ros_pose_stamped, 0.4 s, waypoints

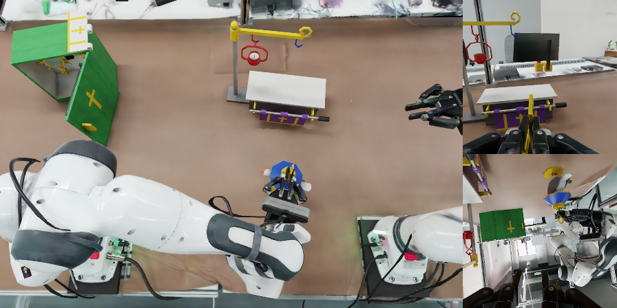R 306 -445 371, -10 97 -21, -99 -7 14, 24. L 175 -131 232, 93 -29 -22, -30 -95 -2, 6. Camera -38 26 1051, 32 2 -95, 0 -100 -2
right_pose: {position: {x: 0.3059, y: -0.4454, z: 0.3714}, orientation: {x: -0.538, y: 0.561, z: 0.497, w: 0.386}}
right_gripper: {position: 0.0239}
left_pose: {position: {x: 0.1748, y: -0.1314, z: 0.2321}, orientation: {x: 0.769, y: -0.126, z: 0.620, w: 0.087}}
left_gripper: {position: 0.0063}

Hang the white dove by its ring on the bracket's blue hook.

right_pose: {position: {x: 0.3059, y: -0.4454, z: 0.3716}, orientation: {x: -0.538, y: 0.561, z: 0.497, w: 0.386}}
right_gripper: {position: 0.0235}
left_pose: {position: {x: 0.3253, y: -0.1959, z: 0.2948}, orientation: {x: 0.778, y: -0.073, z: 0.620, w: 0.069}}
left_gripper: {position: 0.0000}
